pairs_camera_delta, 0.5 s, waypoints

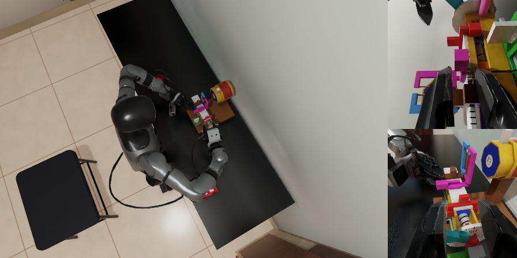R 66 -17 1122, -25 -82 51, 96 -28 3, 32. L 1 -100 1204, 85 51 -15, 2 26 96, 23. Camera 1257, 0 -28 -96

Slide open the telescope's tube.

R: position x=+17 y=+22 z=-7 rotation rx=-8.1 ry=+6.8 rz=-4.2 grip=-1 | L: position x=-22 y=-10 z=-3 rotation rx=-1.1 ry=-0.2 rz=+0.2 grip=+1
